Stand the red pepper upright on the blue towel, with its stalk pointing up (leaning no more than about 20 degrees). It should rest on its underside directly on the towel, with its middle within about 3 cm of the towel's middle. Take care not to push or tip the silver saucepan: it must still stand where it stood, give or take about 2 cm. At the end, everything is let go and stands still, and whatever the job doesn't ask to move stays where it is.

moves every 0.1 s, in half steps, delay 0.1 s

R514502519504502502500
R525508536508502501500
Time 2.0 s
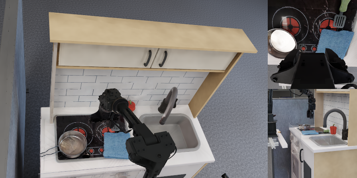C546 R525699381502600497404501474051

R549512560516508503500
R569516580520514504500
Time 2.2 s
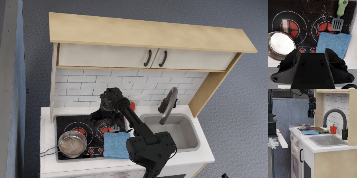C546 R527698384500600503403501475051

R578522585522516504500
R580524585522516504500
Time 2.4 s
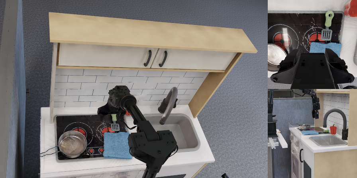C546 R533699393499599512402501479051

R579524581520514504500
R579526579520514504500
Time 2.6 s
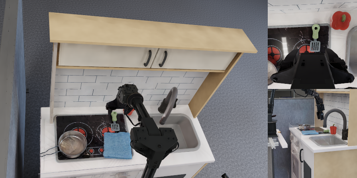C546 R538700399498598519402502482051

R568528566516514505500
R559528555514512505500
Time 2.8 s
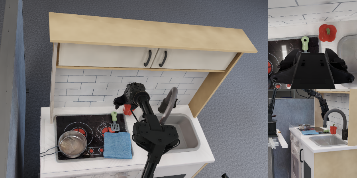C546 R546701409497596529401501487051

R541526535508508503500
R530522521
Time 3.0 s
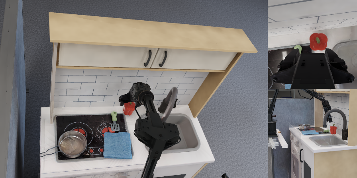C546 R550702413497594533400500490051

R517518511
R510514505
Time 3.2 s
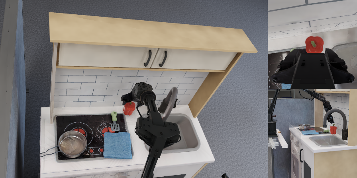C546 R552704416497594535400500492051

R508512501
R508510501
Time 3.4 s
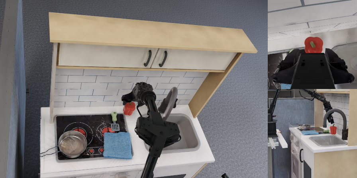C546 R553704416497594534400500492051

R508510501
R508510501
R504510502
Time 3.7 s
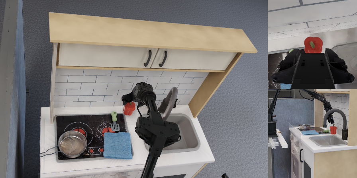C546 R553704416497594534400500492051

R502506502
hold
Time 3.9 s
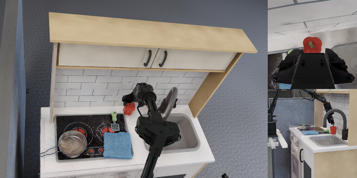C546 R553705416497594534400500492051

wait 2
R499514506
R497526510
